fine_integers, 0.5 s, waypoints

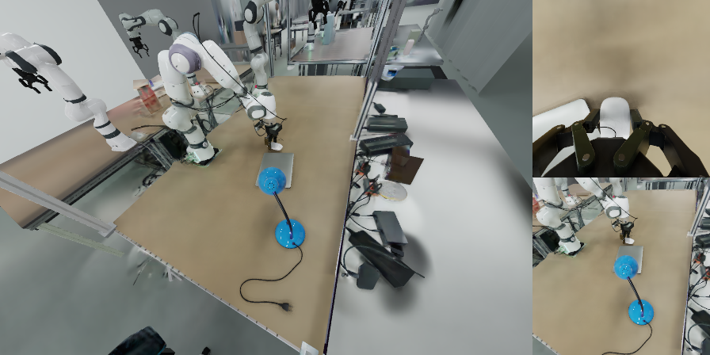R 456 231 27, 0 0 -100, 11 99 0, 58. Camera 881 -598 745, -36 56 -75, 90 41 -12
45638,23107,2722,-1708,-31344,28,5824

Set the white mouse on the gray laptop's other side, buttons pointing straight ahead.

45682,23049,1442,-1701,-31355,59,4112
